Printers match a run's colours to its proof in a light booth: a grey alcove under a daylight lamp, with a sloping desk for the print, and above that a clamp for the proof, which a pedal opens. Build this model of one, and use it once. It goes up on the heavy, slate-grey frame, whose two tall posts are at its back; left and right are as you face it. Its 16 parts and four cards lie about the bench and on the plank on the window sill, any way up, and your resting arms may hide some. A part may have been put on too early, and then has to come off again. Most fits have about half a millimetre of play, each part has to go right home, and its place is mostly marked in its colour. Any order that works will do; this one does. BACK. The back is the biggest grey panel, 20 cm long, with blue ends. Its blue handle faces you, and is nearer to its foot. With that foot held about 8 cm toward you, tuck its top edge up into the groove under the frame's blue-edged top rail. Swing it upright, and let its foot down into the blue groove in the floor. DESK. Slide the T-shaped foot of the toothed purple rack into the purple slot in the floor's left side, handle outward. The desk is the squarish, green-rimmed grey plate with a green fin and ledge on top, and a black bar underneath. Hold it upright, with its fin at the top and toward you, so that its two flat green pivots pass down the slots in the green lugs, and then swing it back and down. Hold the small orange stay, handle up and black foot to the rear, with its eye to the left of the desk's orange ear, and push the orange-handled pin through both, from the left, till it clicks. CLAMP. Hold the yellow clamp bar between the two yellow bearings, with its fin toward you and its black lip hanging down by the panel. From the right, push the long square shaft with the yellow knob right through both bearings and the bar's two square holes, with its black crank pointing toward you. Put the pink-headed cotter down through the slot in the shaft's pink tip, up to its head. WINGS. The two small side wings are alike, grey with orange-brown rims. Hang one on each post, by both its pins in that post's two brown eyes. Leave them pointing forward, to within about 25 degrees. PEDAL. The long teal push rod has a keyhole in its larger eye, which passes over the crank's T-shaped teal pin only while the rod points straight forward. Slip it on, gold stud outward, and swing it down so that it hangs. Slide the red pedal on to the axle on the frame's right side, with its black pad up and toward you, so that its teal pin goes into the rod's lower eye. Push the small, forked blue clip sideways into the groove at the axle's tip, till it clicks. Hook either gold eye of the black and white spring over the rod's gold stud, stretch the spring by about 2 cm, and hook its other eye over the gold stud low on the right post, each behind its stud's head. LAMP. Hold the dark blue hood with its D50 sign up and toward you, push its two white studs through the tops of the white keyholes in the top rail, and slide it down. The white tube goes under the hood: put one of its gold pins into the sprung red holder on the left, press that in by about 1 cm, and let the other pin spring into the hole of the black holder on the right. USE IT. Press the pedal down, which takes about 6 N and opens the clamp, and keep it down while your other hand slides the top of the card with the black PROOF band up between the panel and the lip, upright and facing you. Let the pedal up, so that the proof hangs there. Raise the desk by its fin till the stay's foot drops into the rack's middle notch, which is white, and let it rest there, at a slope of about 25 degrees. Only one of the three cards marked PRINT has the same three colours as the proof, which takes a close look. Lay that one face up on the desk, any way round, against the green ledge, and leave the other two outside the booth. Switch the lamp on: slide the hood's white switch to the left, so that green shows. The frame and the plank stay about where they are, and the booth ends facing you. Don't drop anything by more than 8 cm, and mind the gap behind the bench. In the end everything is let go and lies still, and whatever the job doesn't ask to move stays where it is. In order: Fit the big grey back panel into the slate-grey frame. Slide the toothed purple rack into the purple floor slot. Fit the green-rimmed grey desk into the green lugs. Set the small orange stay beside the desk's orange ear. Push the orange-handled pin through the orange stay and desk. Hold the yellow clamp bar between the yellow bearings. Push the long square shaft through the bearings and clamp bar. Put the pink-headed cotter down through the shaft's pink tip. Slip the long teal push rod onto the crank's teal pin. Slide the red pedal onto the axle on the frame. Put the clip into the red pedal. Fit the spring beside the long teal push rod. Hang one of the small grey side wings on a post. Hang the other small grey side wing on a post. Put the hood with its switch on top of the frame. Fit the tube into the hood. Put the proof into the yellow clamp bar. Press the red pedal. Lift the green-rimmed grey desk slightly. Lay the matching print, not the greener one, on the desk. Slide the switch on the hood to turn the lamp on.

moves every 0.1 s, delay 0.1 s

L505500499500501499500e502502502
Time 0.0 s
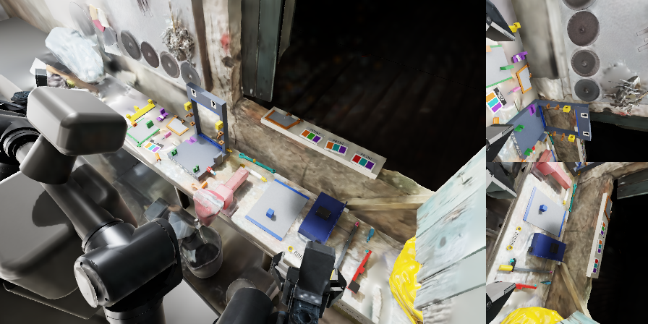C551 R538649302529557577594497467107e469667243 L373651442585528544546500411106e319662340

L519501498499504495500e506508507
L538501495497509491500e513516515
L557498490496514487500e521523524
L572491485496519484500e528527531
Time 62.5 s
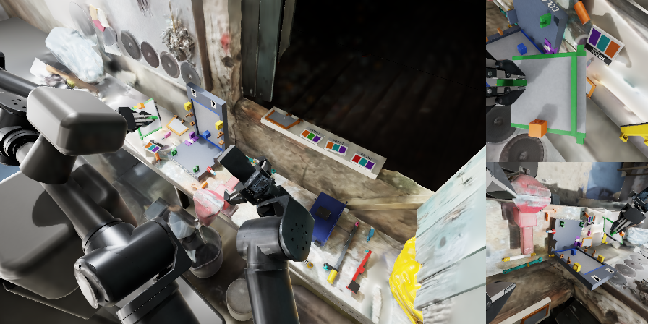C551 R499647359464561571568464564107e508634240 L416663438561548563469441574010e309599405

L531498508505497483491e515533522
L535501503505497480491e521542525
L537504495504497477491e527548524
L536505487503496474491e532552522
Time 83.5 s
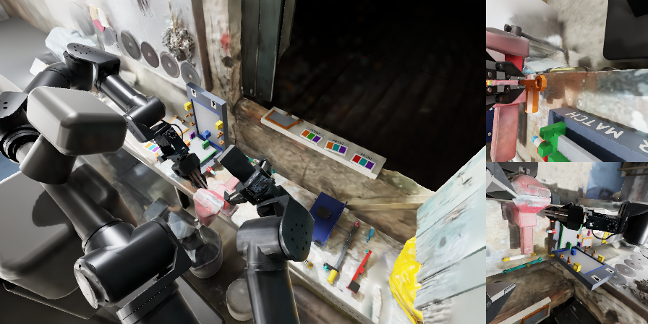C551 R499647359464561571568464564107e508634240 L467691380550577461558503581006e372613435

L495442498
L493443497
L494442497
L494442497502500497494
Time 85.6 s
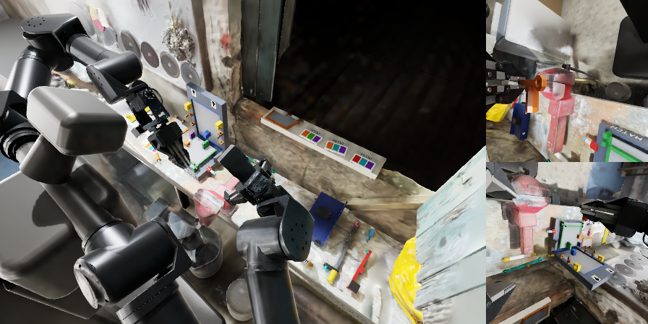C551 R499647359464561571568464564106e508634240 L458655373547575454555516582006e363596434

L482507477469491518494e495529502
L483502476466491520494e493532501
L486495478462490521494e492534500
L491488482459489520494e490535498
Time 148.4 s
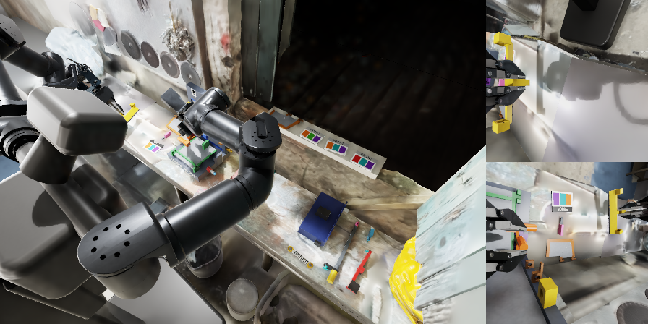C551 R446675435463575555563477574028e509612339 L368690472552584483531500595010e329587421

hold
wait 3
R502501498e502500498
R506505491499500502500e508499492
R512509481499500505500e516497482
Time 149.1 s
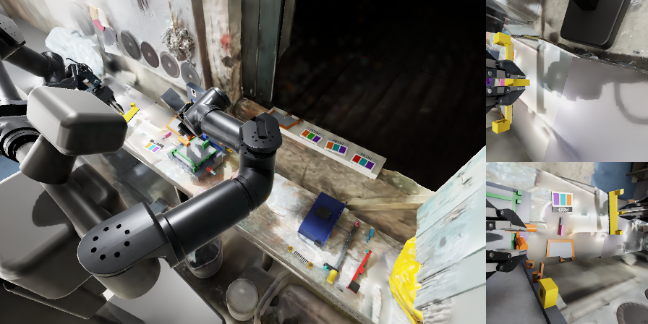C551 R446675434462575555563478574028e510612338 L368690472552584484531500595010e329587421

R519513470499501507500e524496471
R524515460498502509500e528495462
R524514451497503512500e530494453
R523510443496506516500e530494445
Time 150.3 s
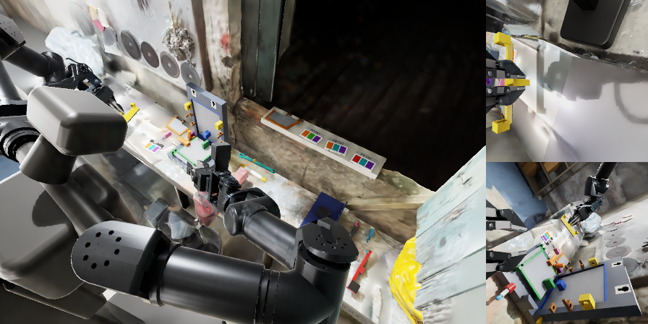C551 R461664382443529577580543543028e530609275 L368689472552584484531500595010e329587421

R515467484503518520500e487505457
R514475489503514515500e489504468
R509484493502508508500e493503481
R504494497501503503500e497501492
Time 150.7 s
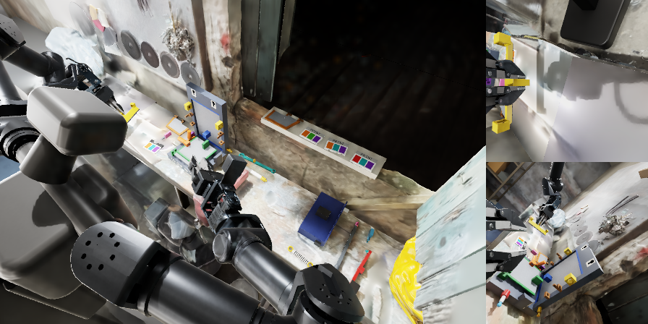C551 R466652377457512589574561528028e526611260 L368689472552584484531500595010e329587421

R501498499
hold
hold
hold
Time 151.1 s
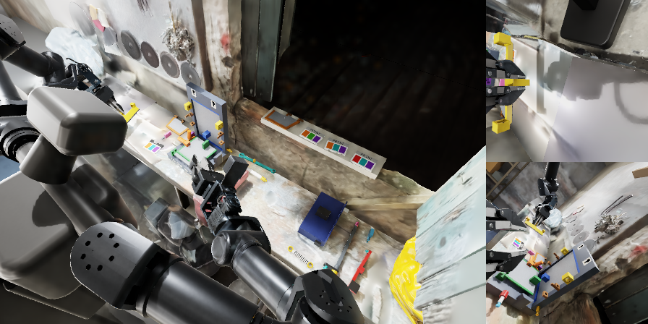C551 R467651376458511590574561527028e525611257 L368689472552584484531500595010e329587421

R510505500500503500500e498502496
R537516500500511498500e494506488
R574533495499521496500e488510476
R605552478497529493500e480511465
R623566450494534488500e473509457
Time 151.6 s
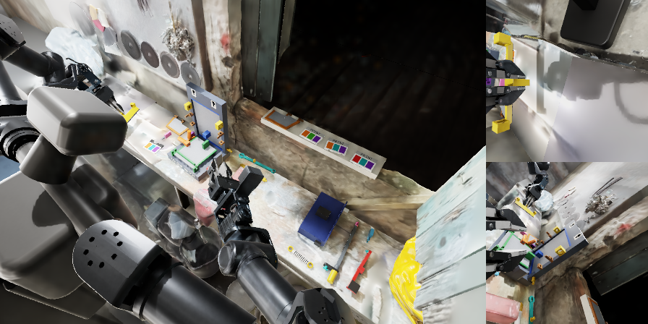C551 R487658375477511597581558512028e521613251 L368689472552584484531500595010e329587421

R627574417489535484500e467502453
R574551437490521491500e478498471
R566545420489520489500e477493473
R575541389486521481500e470486469
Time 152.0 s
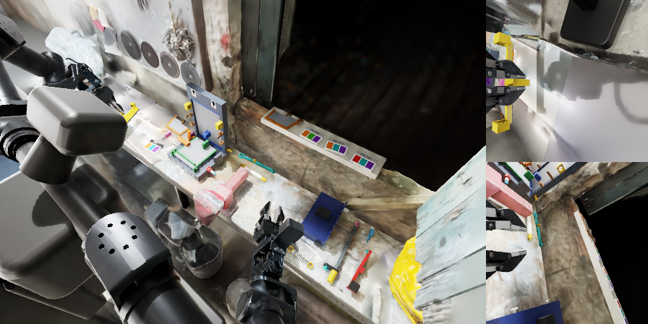C551 R526680351518521596588541475028e511614236 L368689472552584484531500595010e329587421

R554537410486517488500e477488476
R538525411486513489500e478484481
R537512400485511485500e477480481
R535512391482512487500e475477481
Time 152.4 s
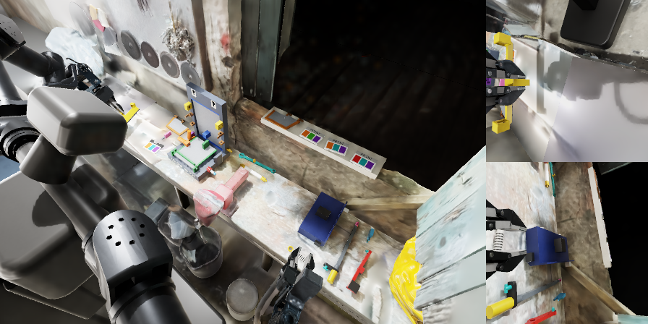C551 R548691314543530585586516451028e503609228 L368689472552584484531500595010e329587421

R517504432488506492500e485484490
R506500472495502496500e495493497
R502500494
hold
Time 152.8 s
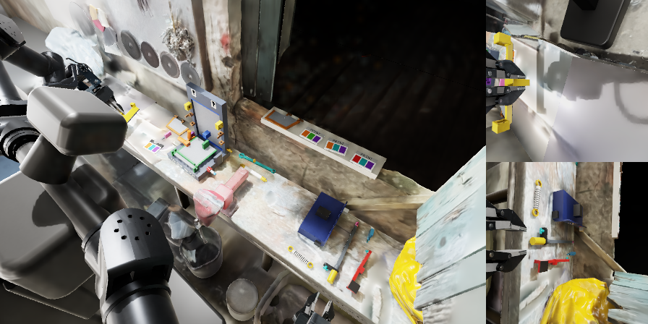C551 R554693291553537577582500443028e497604224 L368689472552584484531500595010e329587421

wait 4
R507505509e508506505
R520515527e522516515
R522516536e526519519
R511508525e515511512
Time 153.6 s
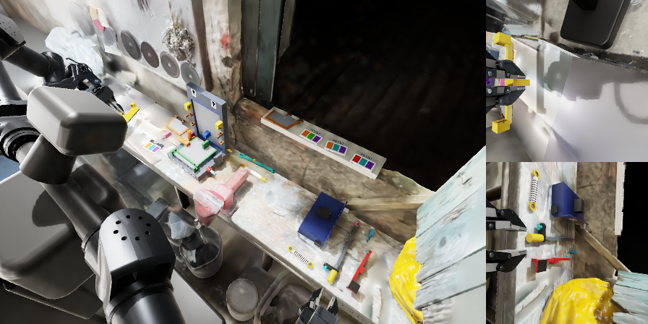C551 R559697296554537576582500442028e501606226 L368689472552584484531500595010e329587421

R503502507
hold
hold
hold
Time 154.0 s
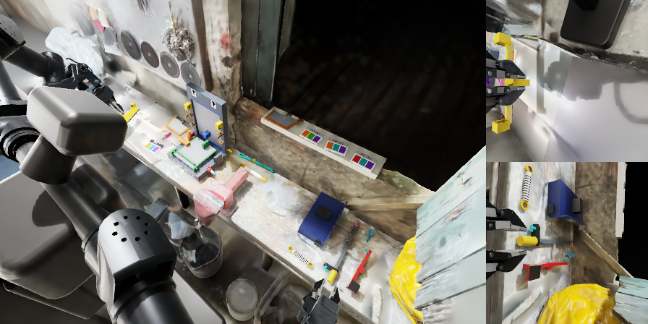C551 R561698300553536577582500443028e505609229 L368689472552584484531500595010e329587421

hold
R502502503
R504503506
R505503508
R505503508
R504503506
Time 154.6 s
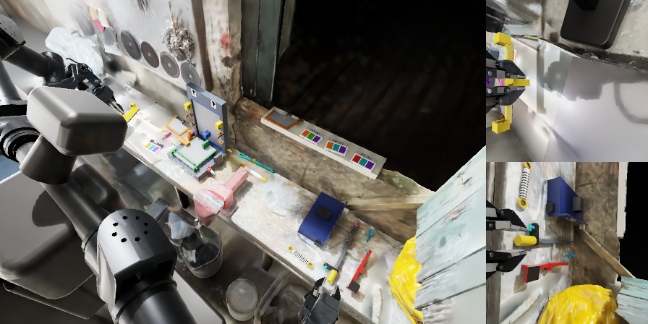C551 R563699302553537576582500443028e506610230 L368689472552584484531500595010e329587421

R503502506
R503502505
R504502506
R504502505
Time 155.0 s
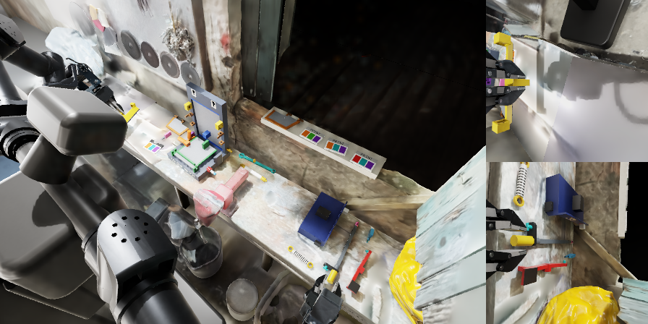C551 R564700304553537576582500443028e507611232 L368689472552584484531500595010e329587421

R503502505
R502502504
R502502504500500501500
R502501503
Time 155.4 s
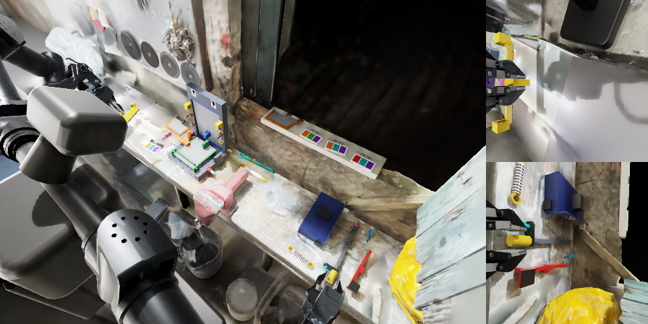C551 R565701306553537576582500443028e509612233 L368689472552584484531500595010e329587421

R502500503
R502500504
R502500504
R501500504
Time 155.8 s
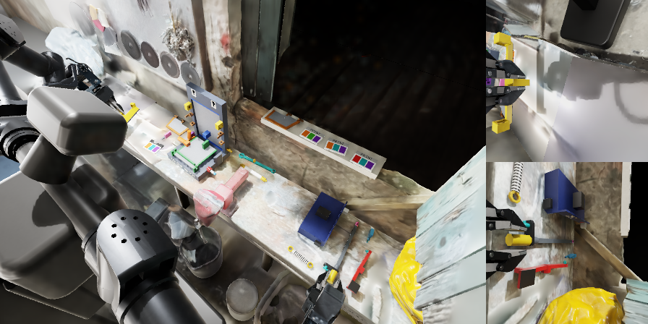C551 R566701307553537576582501443028e509612234 L368689472552584484531500595010e329587421

R501500503
R502500503
R502500502
R502500503
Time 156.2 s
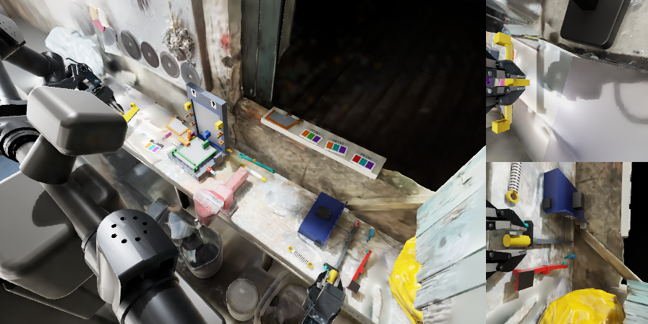C551 R566702307553537576582501443028e510613234 L368689472552584484531500595010e329587421

R502500503
R502500503
R502500502
R502500502
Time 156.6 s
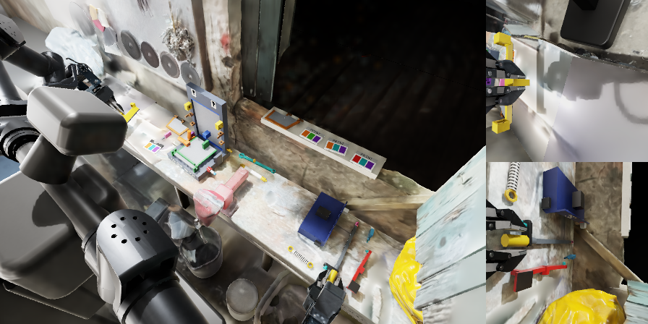C551 R567702308553537576582501443028e510613235 L368689472552584484531500595010e329587421

R501500502501500500477
R501500502501500500477
R500501502500500500485
R499501501500500500488
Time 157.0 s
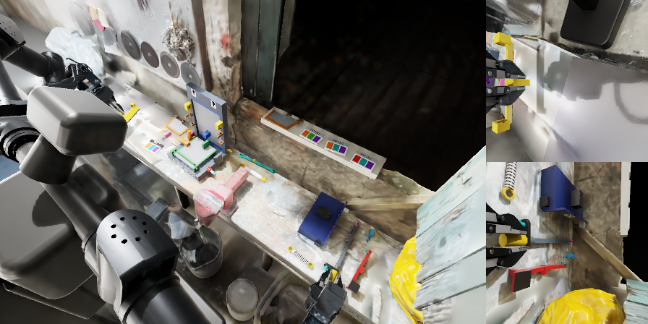C551 R567702309553537577582501443018e511613236 L368689472552584484531500595010e329587421

R499501501500500500488
R499501500500500500488
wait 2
R499491500
R500481500
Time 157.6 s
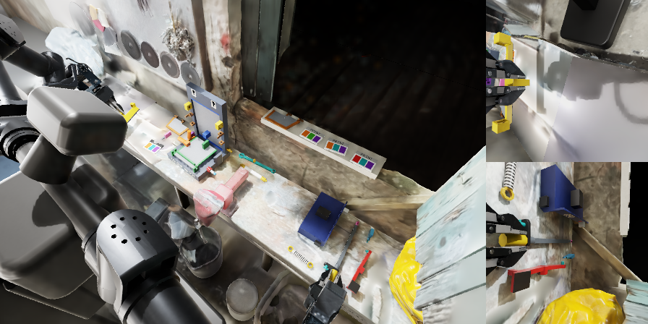C551 R567702309553537576582501443018e510613235 L368689472552584484531500595010e329587421

R502465500
R504453502
R504465502
R504483501
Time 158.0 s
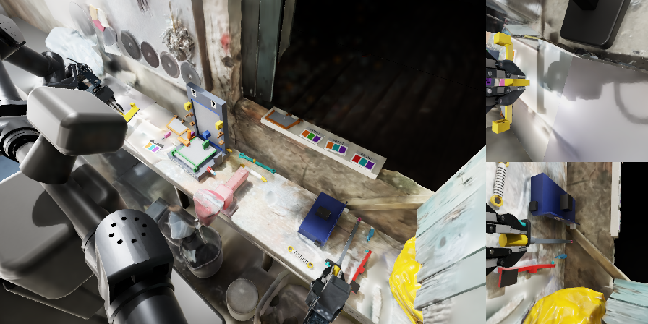C551 R567691308553538576582501443018e503607228 L368689472552584484531500595010e329587421

R501496501
R501497501
R501497501
R501497501
R501497501
R500498501
hold
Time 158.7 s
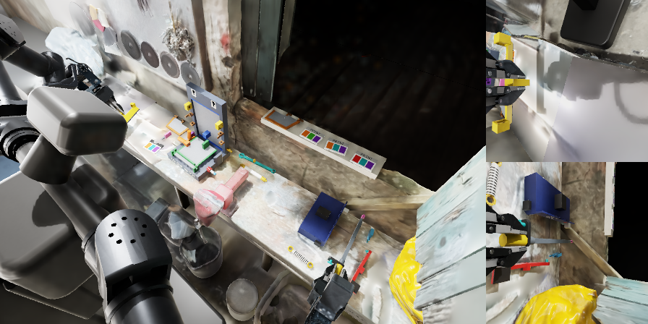C551 R567689309553537576582501443018e501606227 L368689472552584484531500595010e329587421

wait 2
L506498499500498499491e501497499
L520494496500493495491e502492498
L536488492498487490491e503486496
L545485487495482488491e503482495
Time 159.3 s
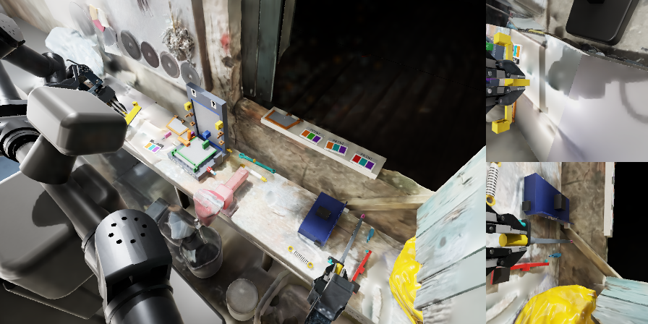C551 R567689309553537576582501443018e501606227 L373688472558581488523498597010e329585420

L545484483494478488491e503478492
L539485479492476490491e503476490
L529489475490476493491e502476489
L520493474490478496491e501479489
